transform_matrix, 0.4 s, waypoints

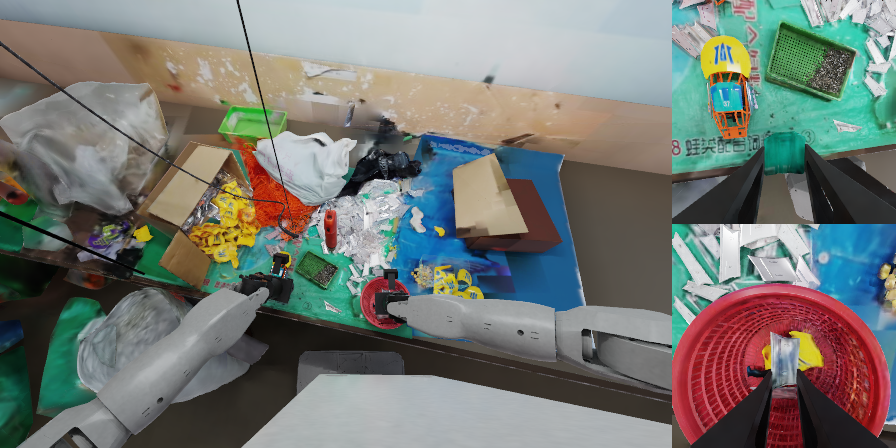R 330 -105 60, 25 -1 -97, 0 -100 1, 24. L 362 229 118, 25 -22 -94, -25 -96 16, 38. Base. Head 0 64. Camera 163 57 997, 44 1 -90, 1 -100 -1
right matrix: 0.969 0.000 0.248 0.330 0.003 -1.000 -0.010 -0.105 0.248 0.010 -0.969 0.060; gripper: 0.024
left matrix: 0.935 -0.248 0.253 0.362 -0.193 -0.956 -0.223 0.229 0.297 0.160 -0.941 0.118; gripper: 0.038
base: 0.000 0.000 0.000
head: 0.000 1.117

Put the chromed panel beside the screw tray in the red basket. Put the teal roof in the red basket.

right matrix: 0.968 -0.005 0.252 0.334 -0.006 -1.000 0.005 -0.101 0.252 -0.007 -0.968 0.058; gripper: 0.038
left matrix: 0.919 -0.325 0.223 0.357 -0.269 -0.931 -0.245 0.197 0.287 0.165 -0.944 0.119; gripper: 0.032
